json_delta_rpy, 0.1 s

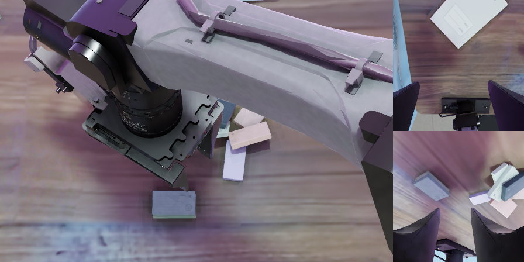R 200 -26 55, -5 -4 -100, 83 -55 -2, 39. L 274 359 306, 45 1 -89, 3 -100 0, 87. Camera 0 -28 708, 34 -1 -94, 1 -100 1

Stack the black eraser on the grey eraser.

{"right": {"position": {"x": 4.8, "y": -2.2, "z": 0.3}, "rotation": {"roll": -0.2, "pitch": 0.0, "yaw": -3.9}, "grip": 0.46}}
